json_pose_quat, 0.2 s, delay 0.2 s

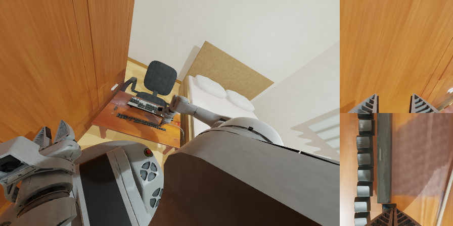R 323 -486 23, 11 -9 -99, 75 -65 14, 0. L 341 67 286, 93 -2 -36, 10 -95 30, 35. Base. Head -43 54. Camera 43 -22 687, 37 -64 -67, -56 -73 39
{"right": {"position": [0.323, -0.486, 0.023], "rotation": [0.064, 0.907, 0.415, 0.033], "gripper": 0.000}, "left": {"position": [0.341, 0.067, 0.286], "rotation": [0.097, 0.814, 0.127, 0.558], "gripper": 0.035}, "base": [0.000, 0.000, 0.000], "head": [-0.756, 0.950]}

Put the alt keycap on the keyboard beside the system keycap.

{"right": {"position": [0.327, -0.491, 0.025], "rotation": [0.062, 0.907, 0.416, 0.032]}, "left": {"rotation": [0.097, 0.814, 0.126, 0.558], "gripper": 0.036}, "head": [-0.756, 0.948]}
